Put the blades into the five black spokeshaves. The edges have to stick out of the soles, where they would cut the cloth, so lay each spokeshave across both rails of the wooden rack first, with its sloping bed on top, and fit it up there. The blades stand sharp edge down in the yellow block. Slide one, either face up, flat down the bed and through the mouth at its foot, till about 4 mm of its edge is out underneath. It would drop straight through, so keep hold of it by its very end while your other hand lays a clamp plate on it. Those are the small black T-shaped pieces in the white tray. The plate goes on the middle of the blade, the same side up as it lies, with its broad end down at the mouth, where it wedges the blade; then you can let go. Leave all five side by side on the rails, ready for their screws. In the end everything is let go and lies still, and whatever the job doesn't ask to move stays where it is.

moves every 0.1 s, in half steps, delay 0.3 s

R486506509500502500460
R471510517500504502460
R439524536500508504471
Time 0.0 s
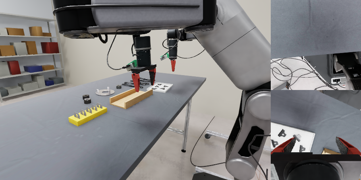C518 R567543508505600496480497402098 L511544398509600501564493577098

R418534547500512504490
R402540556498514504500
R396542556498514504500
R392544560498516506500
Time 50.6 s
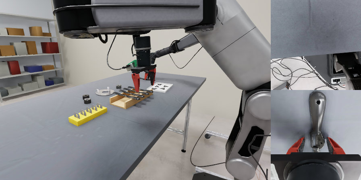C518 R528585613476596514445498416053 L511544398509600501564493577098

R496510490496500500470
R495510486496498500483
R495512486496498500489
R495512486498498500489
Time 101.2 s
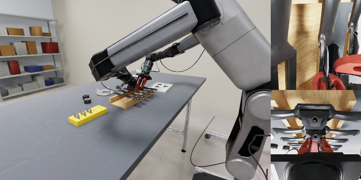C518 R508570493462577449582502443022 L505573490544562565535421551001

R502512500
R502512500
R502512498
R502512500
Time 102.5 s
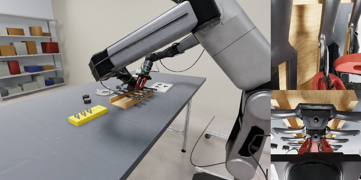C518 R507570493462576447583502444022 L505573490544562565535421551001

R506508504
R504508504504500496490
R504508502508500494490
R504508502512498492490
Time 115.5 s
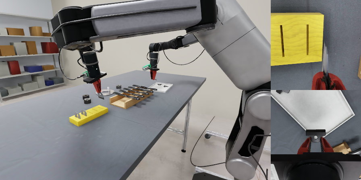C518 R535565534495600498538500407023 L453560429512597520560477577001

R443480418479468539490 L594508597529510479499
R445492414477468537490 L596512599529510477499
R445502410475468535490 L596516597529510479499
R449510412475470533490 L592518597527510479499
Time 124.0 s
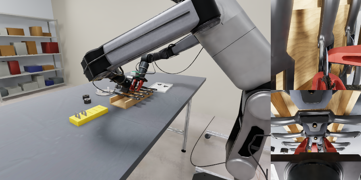C518 R500572483464580452580499439032 L497573480545561565536421550001

hold
R500496500
R500496498
R500496498
R500496498
R500496498
R500496500
hold
R500494502 L500500500500498500514
R502490504 L500500500500498500508
R510476512
R515464519 L502498498
R528458541504502498500 L498490490
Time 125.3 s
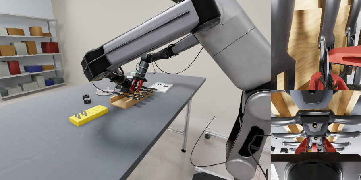C518 R500572483464580452580499440030 L497573480545562565536421550007

R538460553506504496500 L491480484
R555472570514508489500 L469468465496500502511
R567486582519512483500 L452458450492500506511
R579498589523514479500 L423464425481498517506
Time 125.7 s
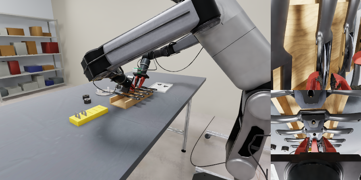C518 R503567485465581452580499440030 L498572480545561565536421550008

R584504593525514479500 L406476405473498523500
R586506595525514477500 L394484396469498529500
R584506595525514477500 L390488390465498529500
R584506593525514477500 L392488390463498529500
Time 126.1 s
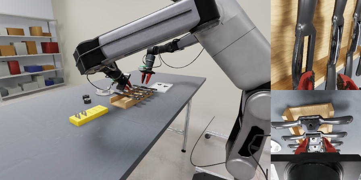C518 R518565502474591468575498434030 L490567468543570557540429557018

R585508591525514475500 L392490392465498529500
R585510591523516473500 L394490392465500529500
R585512589521516473500 L394492390465500529500
R583514587521514475500 L392494392465498529500
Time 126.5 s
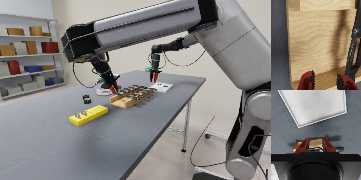C518 R535567521488599487569499428030 L471567446528589536552455572018

R583520583521514475500 L396496390465498529500
R564526566515512481500 L412504407471498525500
R548532548510508488500 L427514423475498521500
R527530527506504492500 L456524454484500511500
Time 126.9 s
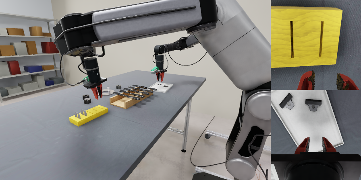C518 R551570538506600504562500421030 L451567424509599510559486579018

R516526511 L481532477494500504500
R506516504 L496526490
R502510502 L502518494
R500506500 L498506498
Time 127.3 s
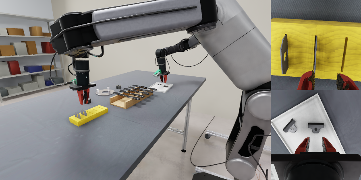C518 R559575546514598510558500418030 L439568412497600497560505580018

L498502498
hold
hold
hold
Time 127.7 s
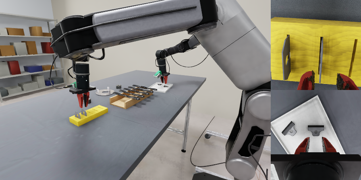C518 R560577547515598511558500418030 L438572410496600495559506580018

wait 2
R500506500 L498504500
R500512502 L498508500
R504524502 L500512498
R506534504 L500516496
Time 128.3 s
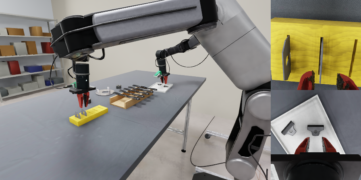C518 R560577547515598511558500418030 L438572410496600495559506580018

R508534502 L500516496
R506528502 L500516498
R502518502 L500512500
R502510500 L502510502
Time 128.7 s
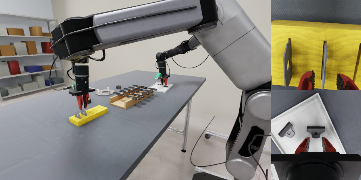C518 R560581548515598511558500418030 L438574410496600496559506580018

L502506502
hold
hold
hold
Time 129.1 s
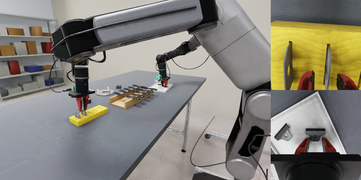C518 R561585548515598511558500418030 L437576409496600495559506581018

R500502500500500500477 L500500502500500500481
R500502500500500500477 L502500502500500500481
R502502500500500500487 L500500502500500500494
R500502500500500500487
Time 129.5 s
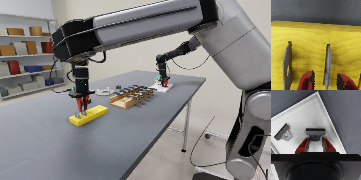C518 R561585548515598511558500418026 L438576409496600495559506581012

R502502500500500500487
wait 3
R500494500 L500492500
R502488500 L500486500
R500472500 L500472498
R500458500 L498460498
R498460504 L498460500
R500468504 L498466498
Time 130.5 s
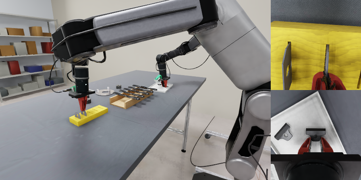C518 R561585548515598511558500419022 L437576409496600495559506580001

R502480502 L498480496
R502488502 L498488496
R502492502 L500492496
R500492502 L500494496
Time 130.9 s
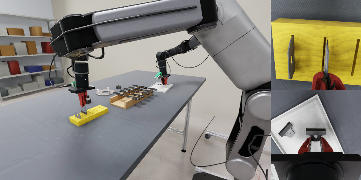C518 R561580547515598511559500419022 L438571410496600496560506580001

R500494502 L500494496
R500496502 L500494496
L500494496
L500494496
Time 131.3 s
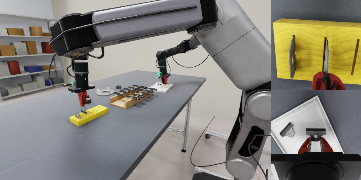C518 R561579547515598511559500419022 L438570410496600496560506580001

L500494496
L500496498
hold
hold
hold
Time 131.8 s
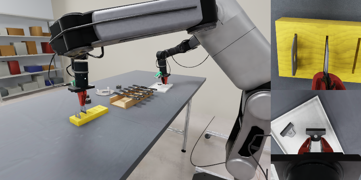C518 R561579548515598511558500419022 L438570409496600496560506580001

R498490496 L500488500
R496480494498500502490 L500478500
R477464477494498510490 L509466514504502498499
R460452459491496516490 L519458525510502494499
R436450434485492525490 L540464553522506489499
R423452421481490531490 L555472572530508487499
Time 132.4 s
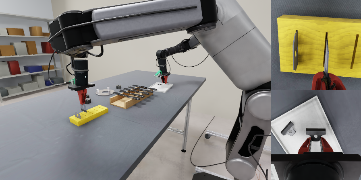C518 R560575546514599510558500419022 L438567410497600496560505580001

R417454411481488533490 L569482583531510483499
R417454409481488533490 L575486587533510481499
R414456405479488533490 L577488591535510479499
R414458405479488533490 L584492593535512477499
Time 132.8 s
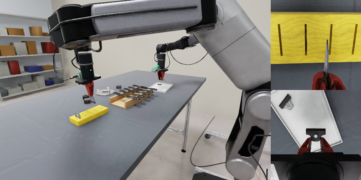C518 R551567536499600501561501421022 L446561418504600508562491578001

R414470405479488531490 L584500593533514477499
R412480403479488531490 L587510591533514477499
R412490399477488531490 L590514593533514475499
R414498397475488531490 L589516591531512473499
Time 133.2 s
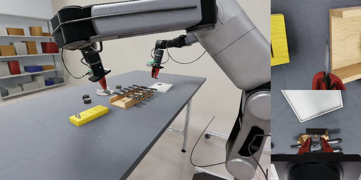C518 R532558516474595484565505424022 L461557438521591535562460567001

R416504399475488531490 L583520589529510475499
R416504401475488529490 L581524583529512475499
R429514411479490523490 L564534564521510481499
R439522422485492519490 L548544544513504485499
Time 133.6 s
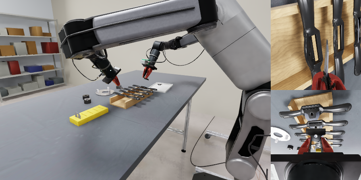C518 R516555499457585469569508428022 L476557454537578551560438551001

R460528445490494508490 L527542523506502492499
R477528463494498502490 L514540507
R485520481 L506526504
R494514488 L506516504
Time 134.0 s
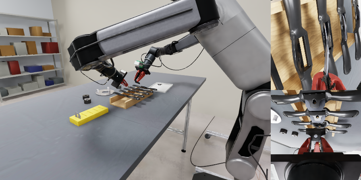C518 R501557482445570454571511431022 L487563467549563560553424536001

R496506494 L504508504
R496504496 L504506504
R496502496 L504506502
R496502496 L504506502
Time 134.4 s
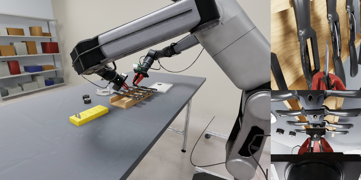C518 R499560479445569453572510431022 L488566468550563560553423537001

R498502496 L504504504
R498502496 L502504504
R498502496 L502504504
R498502496 L504504504
R498502496 L504504504
R498502496 L504504504
L504504504
L504504504
L502504502
hold
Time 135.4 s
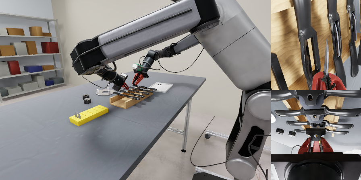C518 R498560478445569453572510431022 L488567468550563560553423537001

hold
hold
hold
R498500500 L500504500
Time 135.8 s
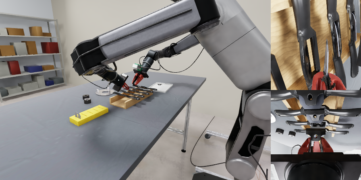C518 R498560478445569453572510431022 L489567468550562560552423536001

R498500498 L498506500498500502499
R496502494 L498512498496498504499
R492502492 L498516498
R492502490502500500490 L506512496498500502499
R492502490 L510510494
R492502490 L508506494494496496499
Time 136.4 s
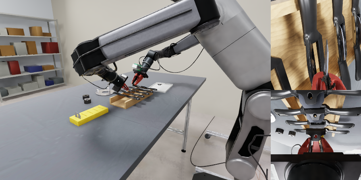C518 R498560478445569453572510431022 L488569468548564560554424537001

R492506492504500498490 L508504494492490492499
R492510492 L506506496490488488499
R492510490 L504508496487486484499
R494512492 L502508500490490488499
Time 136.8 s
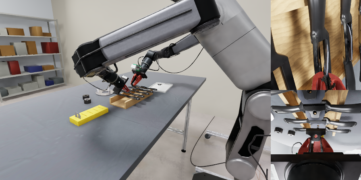C518 R496561476445569453572511431022 L489571468547565559552425541001

R496514494 L504508504494494494499
R496516492 L504506506
R496516492 L504504504
R496514492
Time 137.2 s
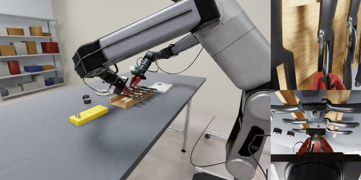C518 R494563474445570454572511431022 L489572468547565559543424549001

R494512494
R496510496
R498508496
R500504498
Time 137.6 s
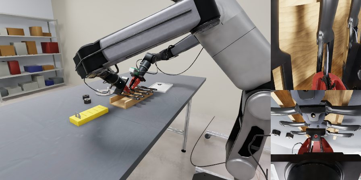C518 R493565473445570454572511431022 L490572469548565559542424550001

hold
hold
hold
R500502500498500502490
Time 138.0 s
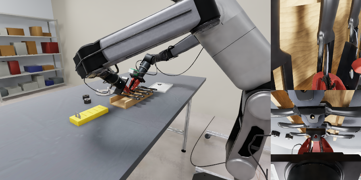C518 R493567472445570454571510431022 L490572469548565559541424550001

R498506498 L500502500
R498512498496500504490
R498514498494500506490
R504514496
R506512500498500502490
R504508500496498498490
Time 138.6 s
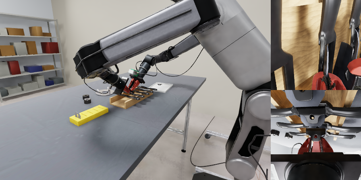C518 R492568471444567452571511431022 L490572469548565559541424551001

R506510500496496494490
R504512502495494486490
R504514504495490482490
R502510502497494486490
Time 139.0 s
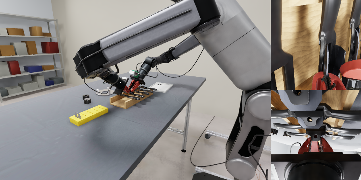C518 R492568470443565450572511431022 L490572469548565559541424551001

R502508502502498490490
R500508500510498490490
R500508500513498485490
R500506498512500488490
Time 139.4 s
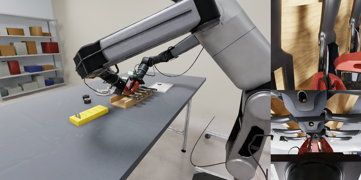C518 R493570471451568446576502435022 L490572469548565559541424551001

R498504498510500492490
R500504500506500494490
hold
hold
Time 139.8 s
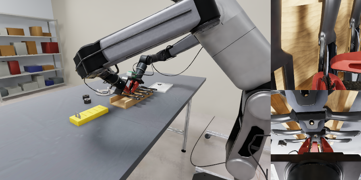C518 R493571471457575450577502436022 L490572469548565559541424551001

hold
hold
R502504502
R502504504
R502504504
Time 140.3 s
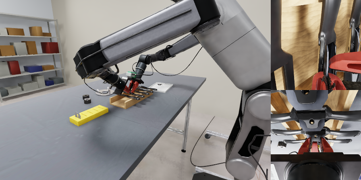C518 R493571471458577452577502436022 L490572469548565559541424551001

R502504502
R502504502500500500514
R502502502500500500510
R502502500500500500505
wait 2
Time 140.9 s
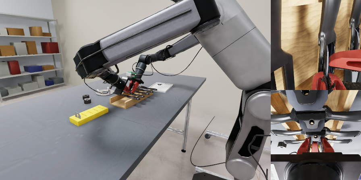C518 R493571471459577452577501436028 L490572469548565559541424551001

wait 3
R504494504 L500500500502500500514
R506488508 L500500500502500500508
R515472517
R521458529 L500500498
R534456555506498496500 L496492492
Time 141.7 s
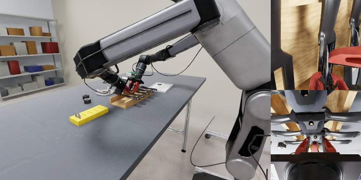C518 R493572471459577452577501436030 L490572469548565559542424550004

R547462574512494494500 L492484488
R560480600520490489500 L473470471496500502500
R570496615525486485500 L462456457494500506500
R575504623527484481500 L434460434485498515511
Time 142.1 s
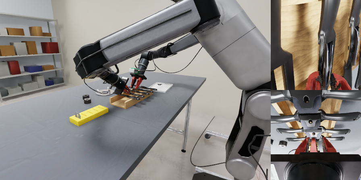C518 R499565477462579452579501438030 L490572468548565559541424550008

R575504621527484481500 L417472415477498521511
R573504621529484483500 L400484402471496529506
R573506623529484483500 L396488396467496531500
R575506621529484485500 L396490394465496531500
